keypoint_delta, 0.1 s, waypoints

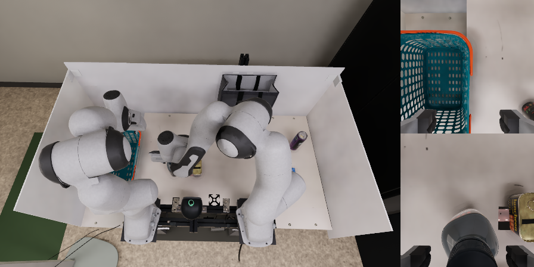R -140 1133 436, 0 100 0, 100 0 -2, 72. L -367 1045 569, 0 100 -9, 100 0 -2, 60. Camera 1287, 1 88 47, 100 -1 0

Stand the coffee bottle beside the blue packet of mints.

R502499499496500500505500501 L500499501500500498500500499
